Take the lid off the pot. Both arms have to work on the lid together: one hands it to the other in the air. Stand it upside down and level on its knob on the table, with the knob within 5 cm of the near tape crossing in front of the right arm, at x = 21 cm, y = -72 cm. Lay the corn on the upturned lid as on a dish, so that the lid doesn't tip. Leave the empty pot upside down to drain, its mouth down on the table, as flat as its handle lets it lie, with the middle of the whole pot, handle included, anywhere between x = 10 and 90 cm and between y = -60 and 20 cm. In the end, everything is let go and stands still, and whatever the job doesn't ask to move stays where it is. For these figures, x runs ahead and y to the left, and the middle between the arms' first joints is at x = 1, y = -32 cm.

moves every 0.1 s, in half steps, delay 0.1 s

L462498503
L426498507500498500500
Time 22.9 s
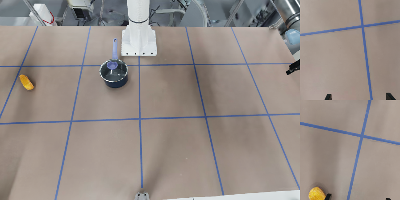C564 R297658333492599508402494480087 L705651369504600504400504504088

L371496511502496501500
L331494517502494501500
L303494519502494501500
L285492521502492501500
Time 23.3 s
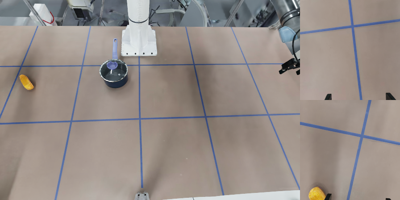C564 R297658333492599508402494480087 L692650370504600504400504503088

L277492523502492501500
L273492522502492501500
L272492524502494501500
L272492524502494501500
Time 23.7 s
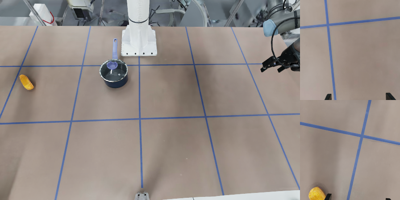C564 R297658333492599508402494480087 L666649372503600505400503500088

L269490523502494501500
L269490523502494501500
L269490523502492501500
L267490523502492501500
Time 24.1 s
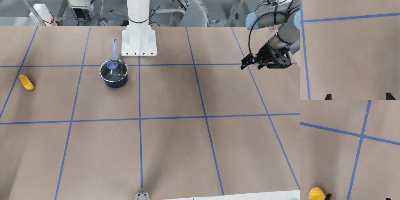C564 R297658333492599508402494480087 L639649375502600506400503497088

L267490523502492501500
L267490523502492501500
L269490523502494501500
L269490523502494501500
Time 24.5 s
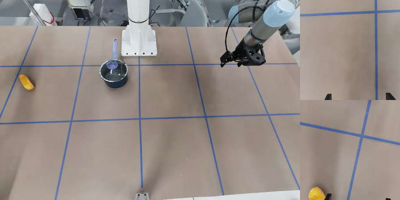C564 R297658333492599508402494480087 L611648377502600508400502494088

L269492523502494501500
L269492523502494501500
L269490523502492501500
L269490523502492501500
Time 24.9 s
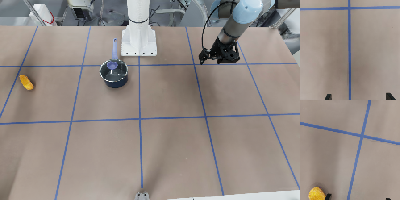C564 R297658333492599508402494480087 L583647380501600509400502491088

L269490523502492501500
L269492523502492501500
L269490523502492501500
L269490523502494501500
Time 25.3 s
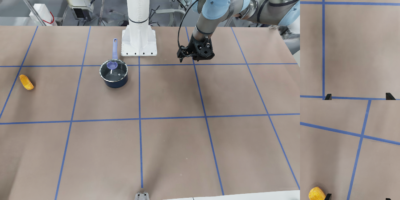C564 R297658333492599508402494480087 L556646382500600510401501488088

L269490523502494501500
L267490523502494501500
L267490523502492501500
L267490523502492501500
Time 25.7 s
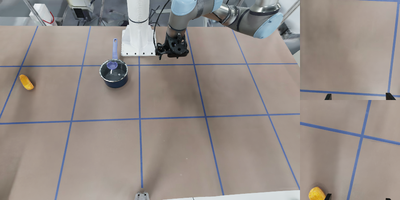C564 R297658333492599508402494480087 L528645384499599511401501486088

L267490523502492501500
L269490523502492501500
L269490523502494500500
L269490523502494500500
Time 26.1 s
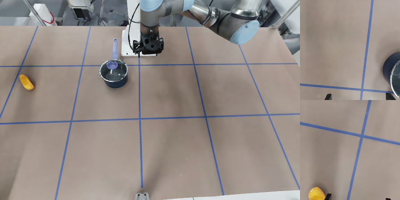C564 R297658333492599508402494480087 L501644387498599512402500482088

L267490523502494501500
L267488523502494501500
L287488521502494501500
L305490518502494501500
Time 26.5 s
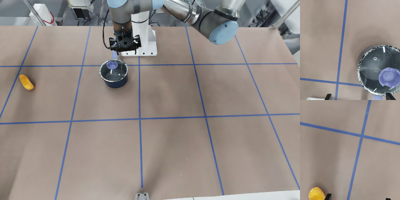C564 R297658333492599508402494480087 L473644389498599513402500480088

L360492514
L408494509
L448496506
L474496502
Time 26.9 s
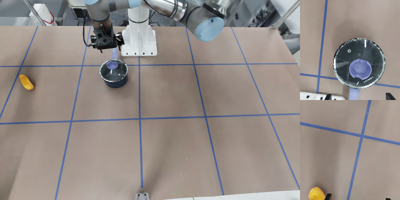C564 R297658333492599508402494480087 L455643391497599514403500478088

L488496501
hold
L506500499
L510500500
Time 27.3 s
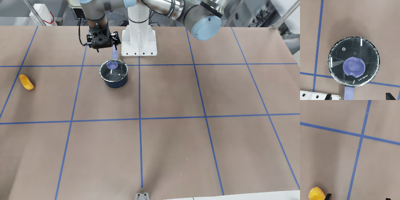C564 R297658333492599508402494480087 L451642392497599514403500477088

L510502500
L510502500
L510504498
L506502499
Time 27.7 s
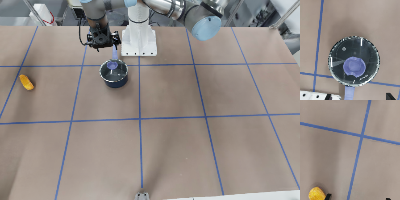C564 R297658333492599508402494480087 L452642392497599514403500478088

L503502497
hold
hold
hold
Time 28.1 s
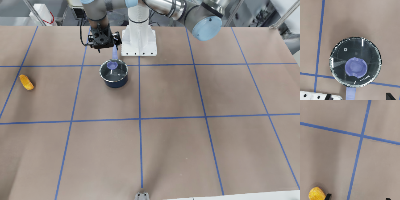C564 R297658333492599508402494480087 L453643391497599514403500478088

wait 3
L496498501
L496496501
L496496501
hold
hold
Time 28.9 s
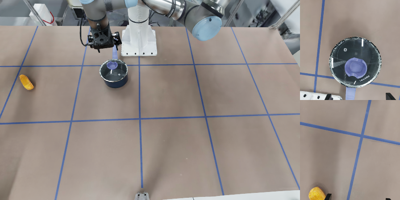C564 R297658333492599508402494480087 L452642391497599514403500477088

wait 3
L503530493493500497500
L501558487487500497500
L503602479478500495500
L506640474474500494500
L505646478478500493500
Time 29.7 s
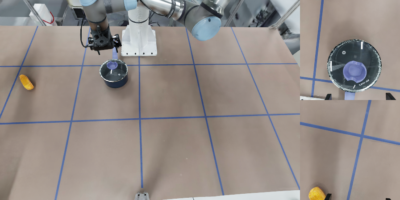C564 R297658333492599508402494480087 L452648390498600509403500478088

L506640482483500496500
L506624490489500496500
L505612495493500497500
L506582499
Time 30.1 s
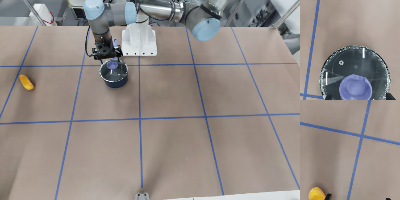C564 R297658333492599508402494480087 L452664388499600501403500478088

L504556499
L504534501
L504520499
L504512501
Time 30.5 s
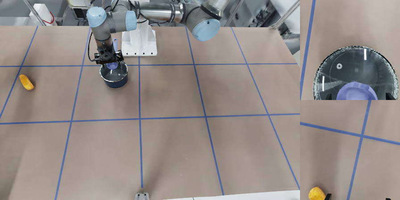C564 R297658333492599508402494480087 L452671388500600500403500478088

L506508499
L504506501
L504504499
hold
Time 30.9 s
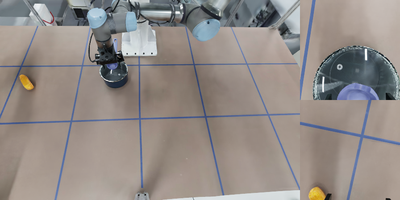C564 R297658333492599508402494480087 L452672388500600500403500478088

hold
hold
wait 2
L500498500500500500460
L500498500500500500460
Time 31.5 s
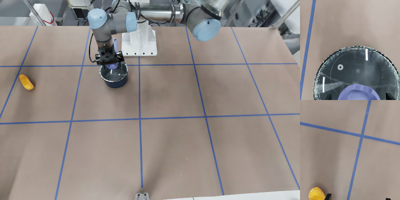C564 R297658333492599508402494480087 L453673388500600500403500478088

L500498500500500500460
hold
L500498500500500500460
L498498500500500500460
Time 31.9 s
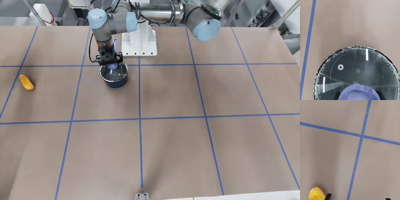C564 R297658333492599508402494480087 L453672388500600500403500478063

L498498500500500500460
L498498500500500502460
hold
hold
hold
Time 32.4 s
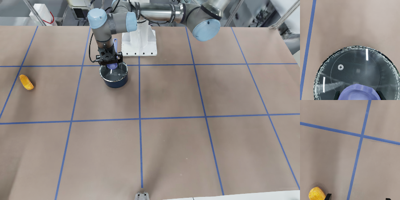C564 R297658333492599508402494480087 L453672388500600500403500478063

hold
R534498521 L501480498
R567494542502502500500 L501456498
R616490574 L506426499
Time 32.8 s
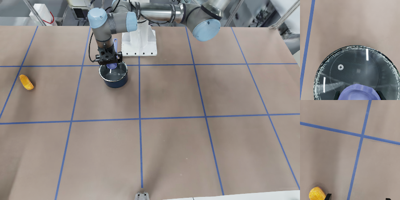C564 R298658333492599508402494479087 L452671388499600500403499478063

R652488596504504499500 L506400499500500500490
R676486613503506497494 L521382495497500513490
R691484624503506497494 L537376493493500524490
R698484629503506497491 L565388489489498542490
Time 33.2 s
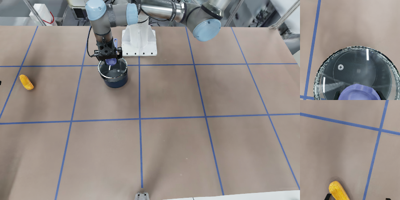C564 R315657343493599509402495481087 L453661387498600500403498478063

R703482630503506497490 L591404487486498555490
R703482632504506499493 L607418485482498566490
R703482632504506499495 L620428485482498572490
R703482632504504499495 L626432485481498576490
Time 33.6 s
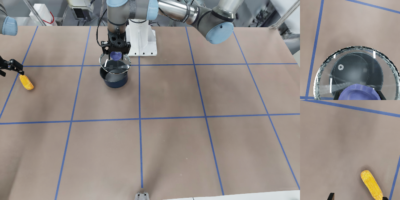C564 R339655358494599511402496483079 L462649386477597494405477478063

R703482632503504497500 L628434485481498576490
R703482632503504497495 L630436484481500578490
R703482632503506497495 L630436484481500578490
R703482632503506497494 L630436484479500579490
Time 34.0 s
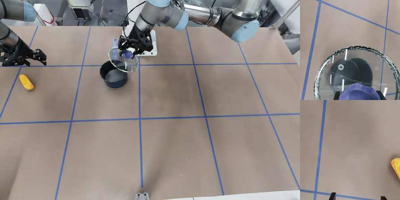C564 R363653374495599513401497485075 L477642383448584487418446480063

R705482631503506497495 L632436486479498579490
R705482631503506497494 L632436486479498579490
R705480631503506497495 L634438485479498579490
R705480633503506497494 L636442483481498578490
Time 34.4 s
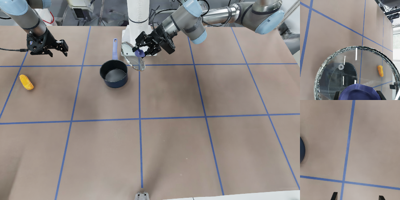C564 R388651389496599514401498487069 L492635382423561480440421486063

R703480634501506498495 L636442483481498578490
R703480634501506498494 L636442483481498578490
R703482632503506497495 L636442485481498576490
R703482632504506499495 L624448486483498570490
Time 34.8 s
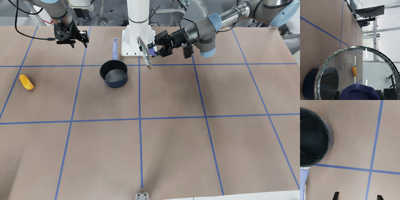C564 R413649405497599515401499490064 L508627379408531476470405492063

R703480632504506499495 L612456486483498561490
R689482623504504499495 L580470490490498543490
R672484612 L552482494492500528490
R623488580 L530492495495500515490
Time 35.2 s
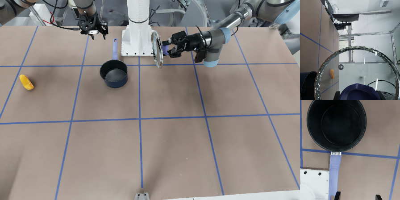C564 R437647420498599517400499492060 L521622378404505474495400499063

R580492553 L516496496497500507490
R544494529 L505498497
R522498515
R510500506
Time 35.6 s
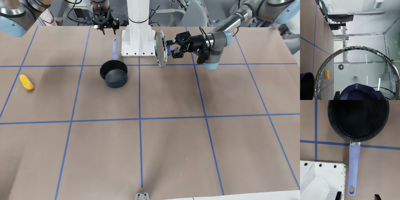C564 R449646428498598517400500492058 L524621378403500474500400500063

R505500503
hold
hold
hold
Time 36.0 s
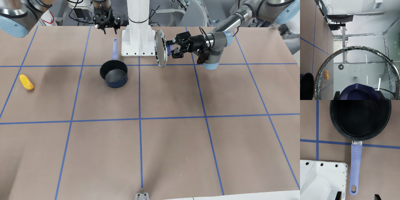C564 R450646429498598517400500492058 L523621378403500474500400500063

hold
hold
hold
hold
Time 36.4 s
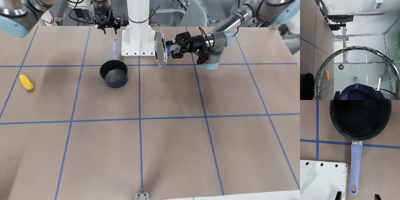C564 R450646429498598517400499492058 L523621377403500474500400500063

hold
R501532520500502498500
R501564541
R502612569
R503648592500504500500
R502660588
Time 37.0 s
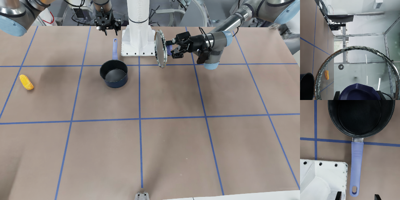C564 R450653432499598517400500493058 L523621378403500474500400500063

R500660578
R499644558
R498628544
R498592527
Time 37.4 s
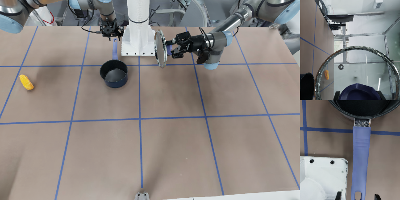C564 R450671442499598517400500494058 L523621378403500474500400500063

R498560517
R500534510
R499516506
R501508504
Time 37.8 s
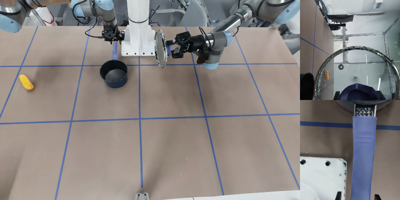C564 R450680444499598517400500494058 L523621378403500474500400500063

R500504502
hold
hold
hold
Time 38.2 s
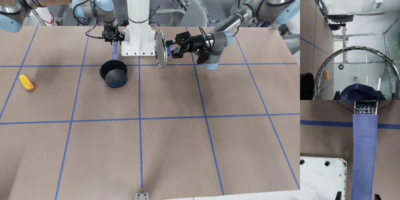C564 R450681444499598517400500494058 L523621378403500474500400500063

hold
R497496495500498500492
R496496491500498500492
R496496491500498500460
R496496491500498500460
R497498495500500500460
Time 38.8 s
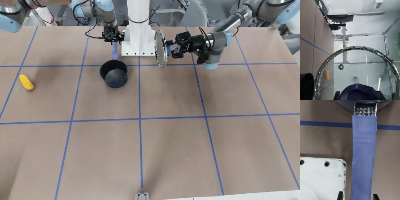C564 R449681444499598517400500494051 L523621378403500474500400500063

R499498496500500500460
R500498498500500500461
R500498498500500500469
R500498498500500500469
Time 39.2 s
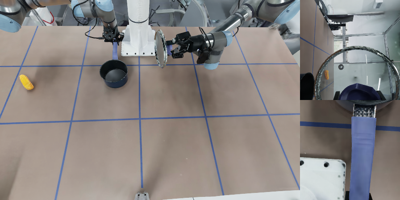C564 R449681443499598517400500493031 L523621378403500474500400500063

R500498498500500500469
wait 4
R500466492
R502430483
R503384469
R505350458
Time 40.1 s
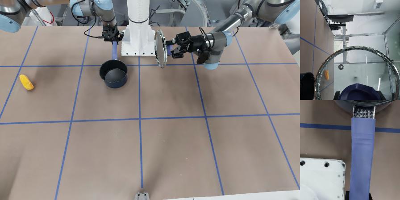C564 R449677442498598517400499493031 L523621378403500474500400500063

R505330441
R504318429498500499490
R505318415
R506320402
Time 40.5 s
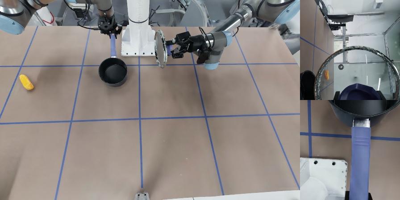C564 R450658436498599517400499493031 L523621378403500474500400500063

R507330388
R508338375498500499490
R508354365
R510366356496500499490
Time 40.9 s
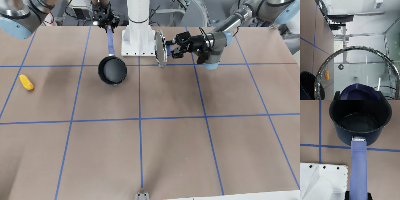C564 R451638422499599516400500493031 L523621378403500474500400500063

R504382366504498501490
R500396375513496501490
R482422422540492505490
R467446465563490508490
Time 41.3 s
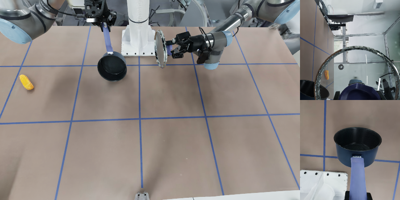C564 R451623406498598518400499492031 L523621378403500474500400500063

R455464502582486510490
R448474524595486511490
R452478532594488509490
R456480533588490508490
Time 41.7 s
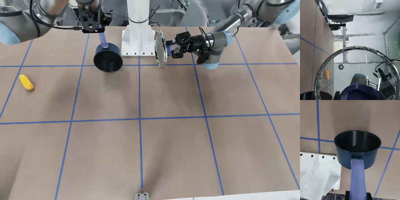C564 R445619405491588546401497485031 L523621378403500474500400500063

R471484525565494505490
R483488516542498503490
R494492510523500501490
R499496504510500500490
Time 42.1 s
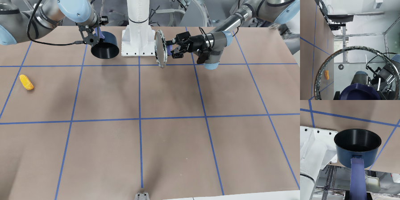C564 R440617408486571569402499481031 L523621378403500474500400500063

hold
hold
hold
hold
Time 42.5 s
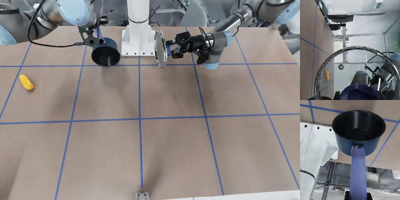C564 R440616408486568572402500481031 L523621378403500474500400500063

hold
hold
hold
R500508498511500502490
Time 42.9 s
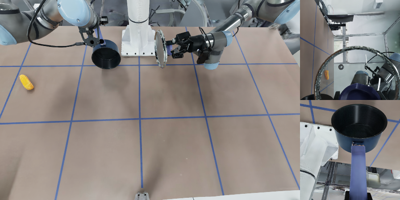C564 R440616408486568572402500481031 L523621378403500474500400500063

R499514496519500504490
R499522496530500505490
R501526496536500506490
R501520496530500505490
R501514498521500503490
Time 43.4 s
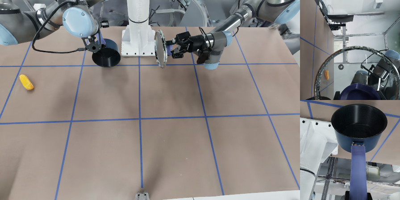C564 R440619408485560578402500481031 L523621378403500474500400500063

R500508500511500502490
hold
hold
hold
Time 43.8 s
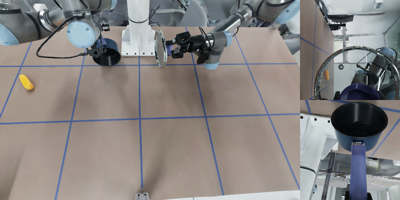C564 R440620407484555582402500481031 L523621378403500474500400500063

hold
hold
hold
hold
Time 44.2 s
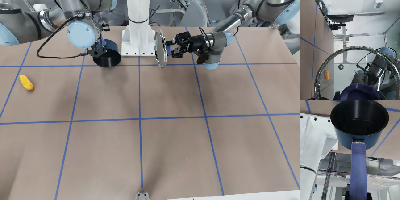C564 R441620408484555582402500481031 L523621378403500474500400500063

hold
hold
hold
hold
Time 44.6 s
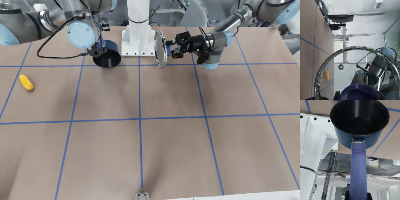C564 R440620408484555582402500481031 L523621378403500474500400500063

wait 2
R505510476
R508520455
R515522423
R521522395
R524518375
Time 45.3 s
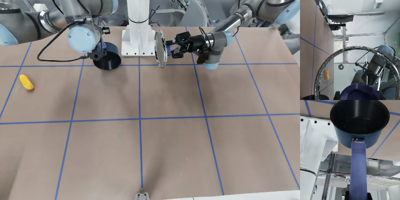C564 R441622403484555582402500481031 L523621378403500474500400500063

R526516365
R527514358
R526512356
R528512356
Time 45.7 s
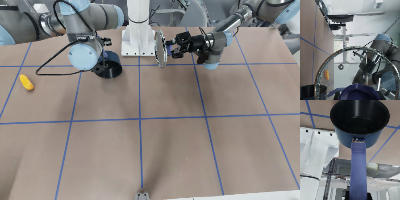C564 R444624388484555582402500481031 L523621378403500474500400500063

R528514356
R526518356494500499490
R526520356487500497490
R526522354481500496490
